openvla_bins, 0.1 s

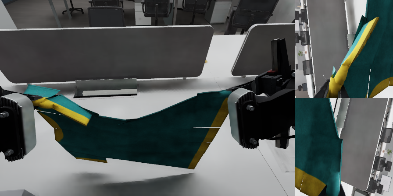R 167 -10 299, -44 -12 89, -24 -94 -25, 12. L -204 7 280, 39 -19 90, -10 96 25, 12. Camera 621, 0 -72 -69

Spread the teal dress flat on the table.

128 127 130 128 129 129 0 128 127 131 128 128 128 0
